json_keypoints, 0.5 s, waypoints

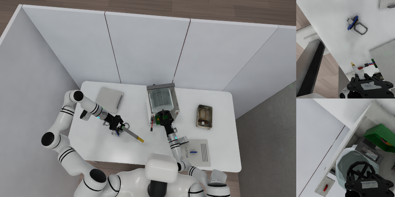R 430 -46 175, 93 36 -1, -30 76 -58, 41. L 295 199 262, -19 -61 -77, 95 -30 0, 21. Camera 34 44 1269, 41 2 -91, 9 -100 2
{"right": {"points": [318.2, -89.2, 176.4, 439.2, -68.7, 193.1, 420.8, -22.4, 157.8]}, "left": {"points": [317.8, 272.6, 354.2, 314.7, 193.1, 262.0, 275.5, 205.4, 261.8]}}

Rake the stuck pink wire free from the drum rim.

{"right": {"points": [310.8, -90.8, 176.0, 430.5, -67.4, 197.4, 414.7, -27.1, 154.4]}, "left": {"points": [317.8, 272.6, 354.1, 304.7, 196.2, 262.0, 285.7, 202.2, 261.8]}}
